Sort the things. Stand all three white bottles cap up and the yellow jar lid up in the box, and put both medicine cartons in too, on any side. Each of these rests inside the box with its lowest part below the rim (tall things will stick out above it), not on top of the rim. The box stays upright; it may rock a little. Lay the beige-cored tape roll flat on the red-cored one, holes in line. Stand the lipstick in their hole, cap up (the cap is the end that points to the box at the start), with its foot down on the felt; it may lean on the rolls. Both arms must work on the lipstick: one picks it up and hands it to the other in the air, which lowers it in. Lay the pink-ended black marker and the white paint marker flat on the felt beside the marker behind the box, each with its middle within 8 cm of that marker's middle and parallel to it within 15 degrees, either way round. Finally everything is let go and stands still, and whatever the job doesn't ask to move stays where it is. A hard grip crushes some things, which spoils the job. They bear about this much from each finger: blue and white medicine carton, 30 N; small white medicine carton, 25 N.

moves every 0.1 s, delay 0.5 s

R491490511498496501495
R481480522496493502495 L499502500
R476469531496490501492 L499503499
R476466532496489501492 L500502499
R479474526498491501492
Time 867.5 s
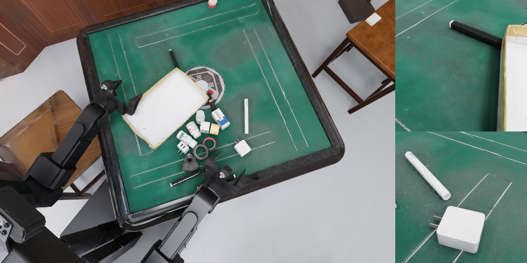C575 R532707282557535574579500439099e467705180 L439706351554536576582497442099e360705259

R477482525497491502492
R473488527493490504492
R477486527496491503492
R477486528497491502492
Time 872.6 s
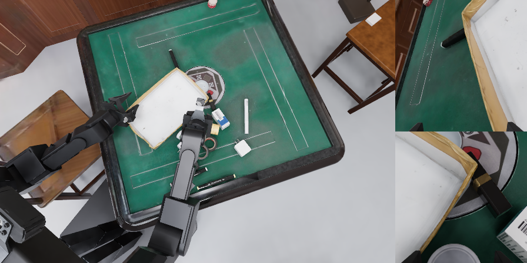C575 R504715328515571569598500480042e489699218 L443703338554534577532576443051e345699273

R505488500501501500495 L504492493511507512500
R505486501501501500495 L505491491510506511500
R504485502502501500506 L506491488508506509500
R505482503 L505491492505504504500
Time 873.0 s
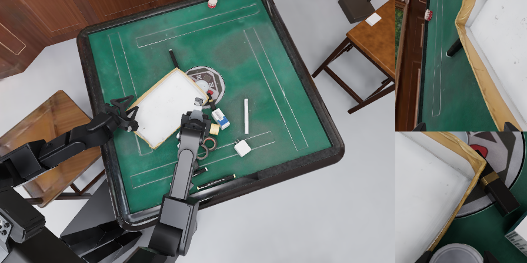C575 R503715328514571569598500480031e490698218 L444702335555534577511588453048e343697279

R505482503 L501493499503502500500
R505481503503501501500 L500495503
R504481503 L499497503
R504481503 L500498502
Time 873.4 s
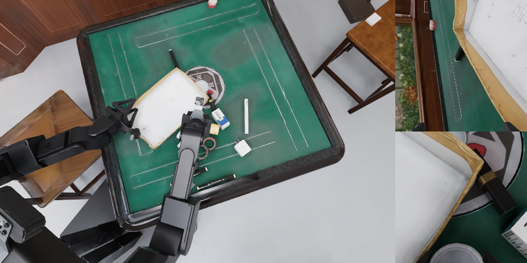C575 R503714328514572568598500480030e491698219 L446701331555534576491593465048e342694284

R503480503 L500498502
R502481503 L500498502
R502482503
R501485503
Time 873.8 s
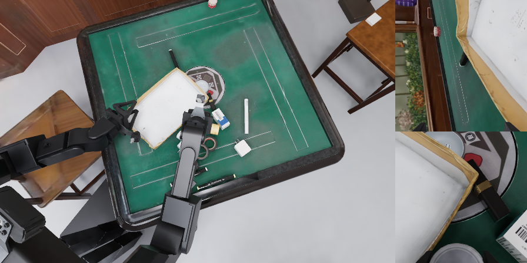C575 R504710329514572568598500480030e492697220 L446700330556532576489594468048e342694286

R501485503
R500484503e507496504
R500483503e507495504
R500486502
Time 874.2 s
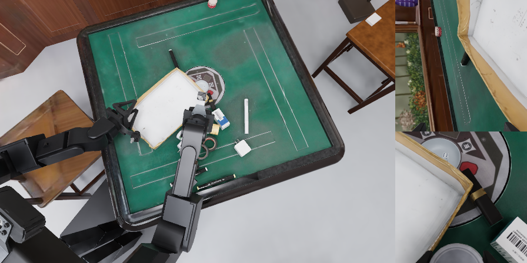C575 R505706329514572568598500480030e493696222 L446699330557532576489594469048e342694286

R499492501
R498496500
R498496500
R498496500
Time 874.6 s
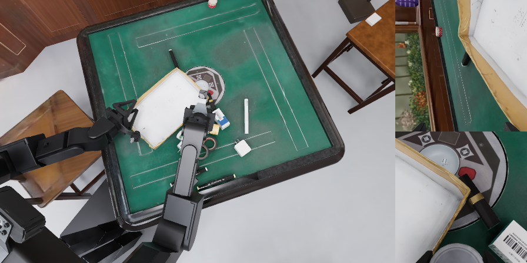C575 R506703330514572568598501479030e493696222 L446699330557532576489594469048e342694286

R498496500
R499496500
R499497500
hold
hold
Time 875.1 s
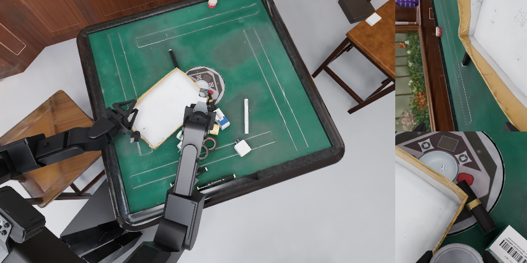C575 R506702330514571569598501479030e494695223 L446699330557532576489594469048e342694286

hold
hold
R498495504499495499500
R496491508499490498500
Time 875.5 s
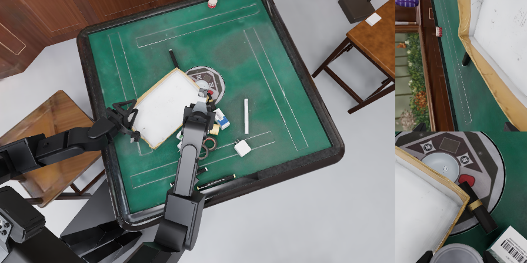C575 R506701330514570570598501479030e495695223 L446699330557532576489594469048e342694286

R495487515501487498500
R492489518501484499500
R491504518500484499500
R493516517499486499500
R496529511497487500500
R498532508497487501500
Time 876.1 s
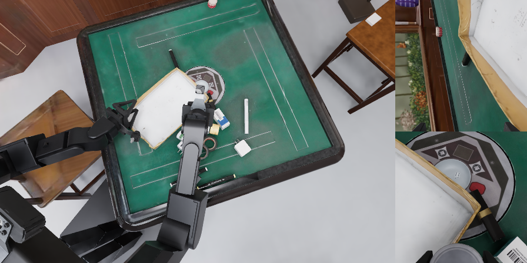C575 R502695333505569573600500493030e499692225 L446699330557532576489594469048e342694286

R503531504497490500500
R506529502498492500500
R502527501497496500500
R501525500496500501500
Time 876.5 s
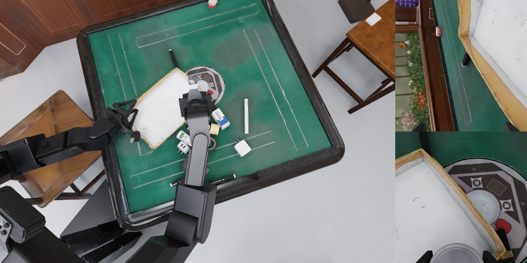C575 R497694340490566575599498515030e504687229 L446699330557532576489594469048e342694286

R497520500
R496517500
R495517500
R495517500
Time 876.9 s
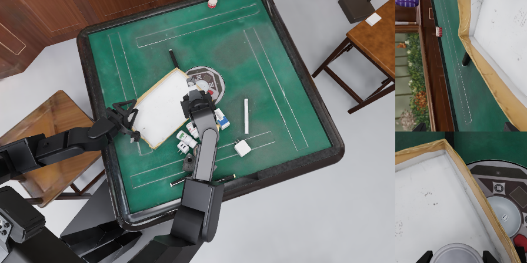C575 R496702342478565573595497531030e508684231 L446699330557532576489594469048e342694286

R495516499
R495516500
R496516502499500501500
R495515502
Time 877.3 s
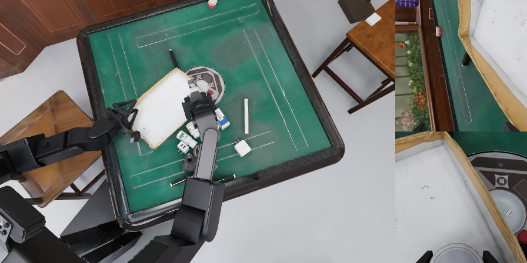C575 R496706343477565572595498531030e508684231 L446699330557532576489594469048e342694286

R494512500
R493508501
R493507501
R493508501
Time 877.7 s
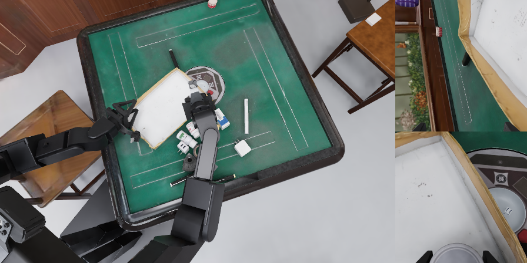C575 R497708343478565573595498531030e508684231 L446699330557532576489594469048e342694286

R493508501
R494506500
R496505499
R499503499
hold
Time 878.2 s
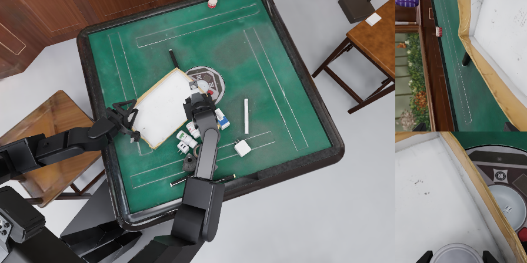C575 R497710343478565573595498530030e508684231 L446699330557532576489594469048e342694286

hold
hold
R500502501
R500504501
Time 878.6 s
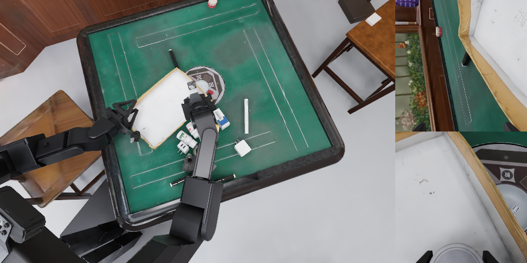C575 R496711343477566572595499531030e507684231 L446699330557532576489594469048e342694286

R502503500500500500517
R504500499500500500517
R506499498500501499511
R508499498
R509491496
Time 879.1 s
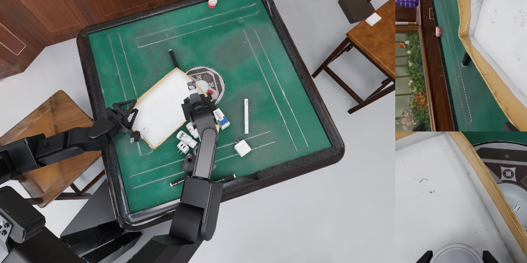C575 R495712343477566572595499531030e507684231 L446699330557532576489594469048e342694286

R510483495
R510472497
R512463498503501499500
R510467491498496497500
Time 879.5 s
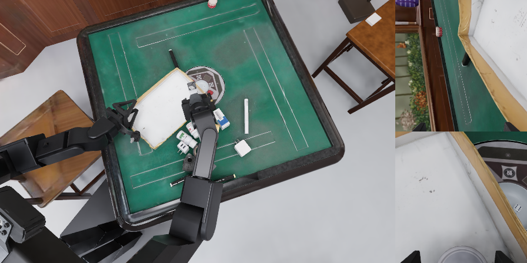C575 R495713343477566572595499531045e507684231 L446699330557532576489594469048e342694286

R506471484493491495500
R507476480491490494500
R505481476490490494500
R503488474489489494500
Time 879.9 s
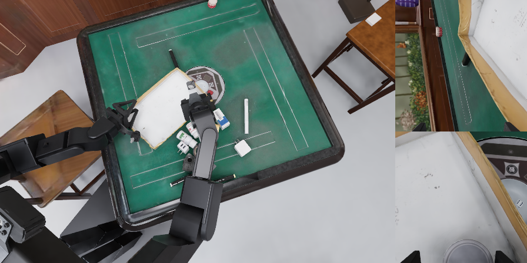C575 R495710342477568569595500532045e508684231 L446699330557532576489594469048e342694286

R501491473489488494500
R503493474489489494500
R502495473489489494500e527476496
R503501473488489494500e529472496
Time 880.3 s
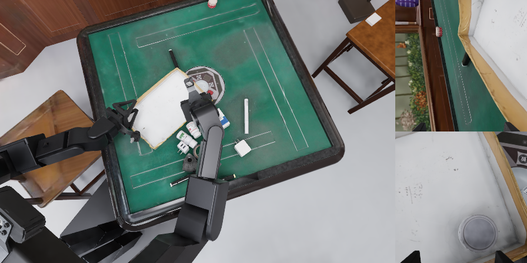C575 R495702335472578555590502543045e512680232 L446699330557532576489594469048e342694286

R509505471487489491500
R500508476487489495500
R492509480488488496500e520466509
R502505488493493495500
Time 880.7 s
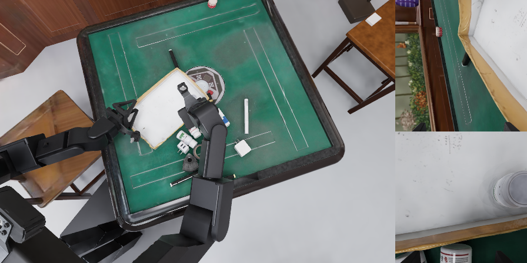C575 R492701324468588534581507558045e516676232 L446699330557532576489594469048e342694286

R509507491496498497500
R506512491496500499500e510485499
R504515489495499499500e511482501
R510510490496499496500
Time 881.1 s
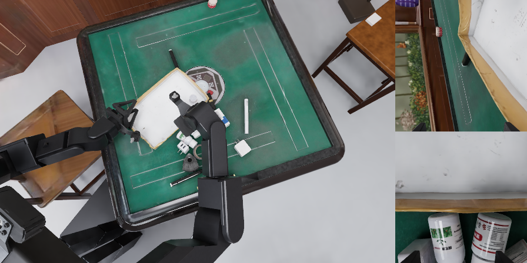C575 R488704314469594511570514570045e524667233 L446699330557532576489594469048e342694286

R510504495498501499500
R507503496e509483501
R506505497e510479503
R512504497499501497500
